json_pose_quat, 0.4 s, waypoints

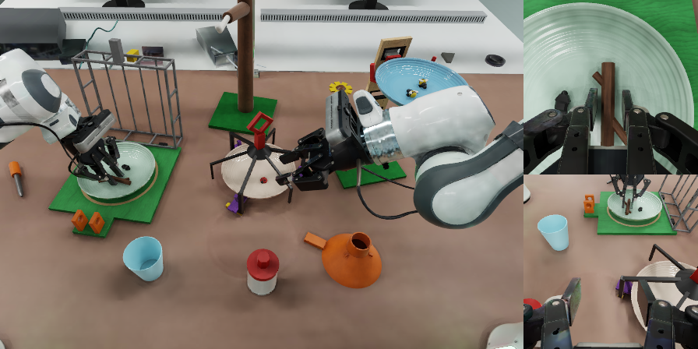R 312 -64 219, 14 80 -58, 99 -16 1, 52. L 446 361 33, -14 -40 -91, -95 32 0, 24. Camera -134 6 728, 65 -4 -76, -2 -100 3
{"right": {"position": [0.312, -0.064, 0.219], "rotation": [0.295, -0.677, -0.576, -0.352], "gripper": 0.052}, "left": {"position": [0.446, 0.361, 0.033], "rotation": [0.178, 0.569, -0.793, 0.125], "gripper": 0.024}}

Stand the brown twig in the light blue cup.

{"left": {"position": [0.447, 0.361, 0.033], "rotation": [0.176, 0.569, -0.793, 0.125], "gripper": 0.021}}
